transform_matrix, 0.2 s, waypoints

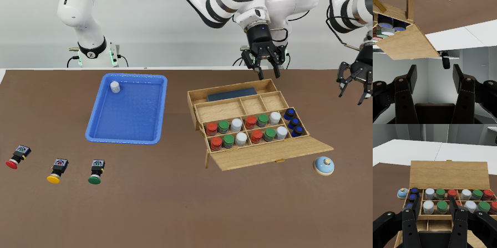R 406 258 226, 92 16 -37, 18 -98 2, 53. L 493 490 220, 75 -51 -42, 56 83 0, 53. Camera 1050 -25 873, -58 2 -81, 2 100 1
right matrix: 0.361 0.179 0.915 0.406 0.084 -0.984 0.159 0.258 0.929 0.019 -0.370 0.226; gripper: 0.053
left matrix: -0.347 0.561 0.752 0.493 0.239 0.828 -0.508 0.490 -0.907 0.003 -0.421 0.220; gripper: 0.053

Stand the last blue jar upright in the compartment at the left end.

right matrix: 0.334 0.188 0.924 0.409 0.070 -0.982 0.175 0.259 0.940 0.006 -0.341 0.228
left matrix: -0.346 0.561 0.752 0.493 0.240 0.828 -0.508 0.490 -0.907 0.005 -0.421 0.220
